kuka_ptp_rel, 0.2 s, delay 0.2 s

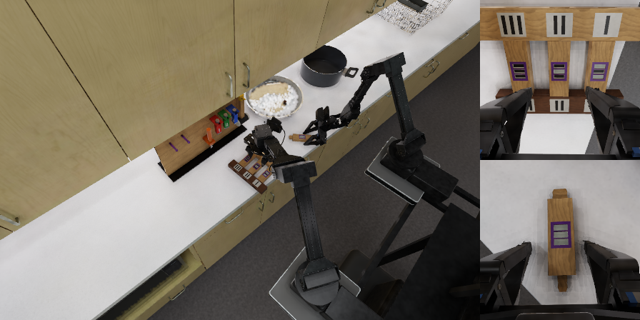R joints -16 47 39 -59 -41 8, 379 -286 18, 54 42 -73, 59 -81 -3, 63. L joints -34 55 -28 1 62 57, 454 -3 76, 0 1 -100, -100 3 0, 63. Camera 85 525 1132, 35 -39 -86, -75 -67 0

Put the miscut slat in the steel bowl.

R: PTP_REL {A1 0.43, A2 0.03, A3 -0.73, A4 -0.14, A5 0.39, A6 0.65}
R: GRIP(63.7)
L: GRIP(64.1)
